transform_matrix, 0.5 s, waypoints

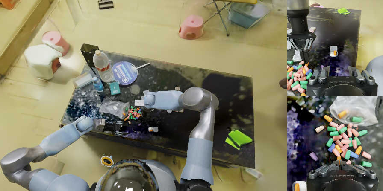R 467 -26 16, 1 21 -98, 100 -6 0, 3. L 346 60 92, 0 -82 -57, -100 1 0, 49. Camera 71 -37 1253, 41 -1 -91, -3 -100 -1
right matrix: 0.058 0.998 0.011 0.467 0.977 -0.059 0.205 -0.026 0.205 -0.002 -0.979 0.016; gripper: 0.003
left matrix: -0.005 -1.000 -0.004 0.346 -0.574 0.007 -0.819 0.060 0.819 -0.002 -0.574 0.092; gripper: 0.049

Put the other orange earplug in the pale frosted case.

right matrix: 0.050 0.999 0.006 0.441 0.977 -0.050 0.206 -0.068 0.206 -0.005 -0.979 0.042; gripper: 0.001
left matrix: -0.005 -1.000 -0.004 0.346 -0.574 0.006 -0.819 0.060 0.819 -0.002 -0.574 0.092; gripper: 0.050
